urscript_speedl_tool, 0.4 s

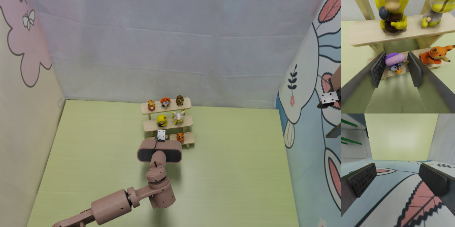R 406 606 355, -1 100 -1, 4 1 100, 82. L -32 981 487, 3 71 71, 100 0 -4, 38. Camera 1062, 0 85 52, 100 0 0

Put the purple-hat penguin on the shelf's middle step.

speedl(in_tool([0.000, 0.000, 0.000, 0.00, 0.00, 0.00]), a=5) # right
rq_move(2) # right
speedl(in_tool([0.006, -0.001, -0.012, 0.00, 0.00, -0.01]), a=5) # left
rq_move(150) # left
